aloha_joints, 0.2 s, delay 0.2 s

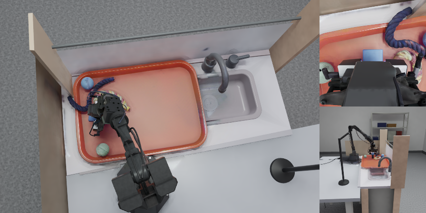R joints 20 -8 47 30 45 -87, 203 130 124, 4 37 -93, 100 -8 1, 28. Camera 0 1 947, 26 -7 -96, -7 -100 5
[0.344, -0.136, 0.827, 0.529, 0.777, -1.515, 0.68]

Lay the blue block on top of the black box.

[0.344, -0.129, 0.828, 0.534, 0.777, -1.520, 1.00]
